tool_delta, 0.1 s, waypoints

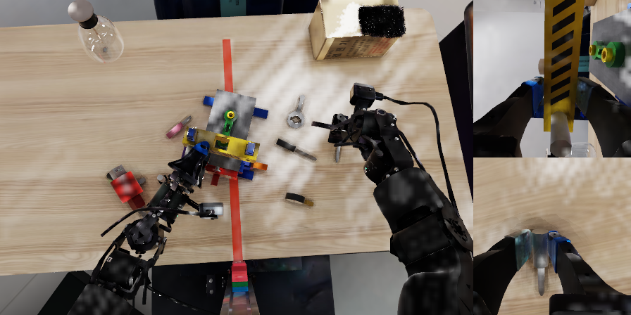R 250 738 224, 6 97 24, 98 0 -21, 13. L -53 618 159, 54 0 84, -1 100 0, 28. Camera 750, 1 98 22, 100 -1 0

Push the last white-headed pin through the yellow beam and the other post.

R507478466511500503487 L500500500500501500472
